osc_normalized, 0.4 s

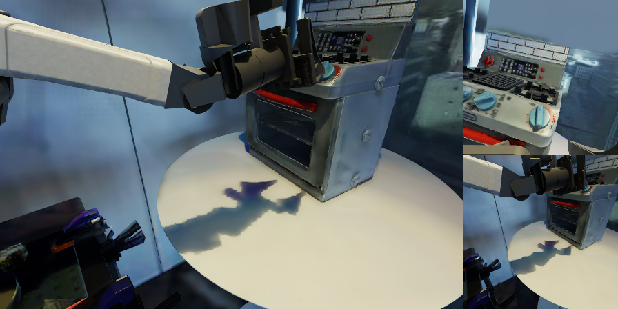R 610 -140 359, 98 11 15, 8 -98 19, 74. Camera 194 -433 434, 55 70 -46, 78 -63 -2

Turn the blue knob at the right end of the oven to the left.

done
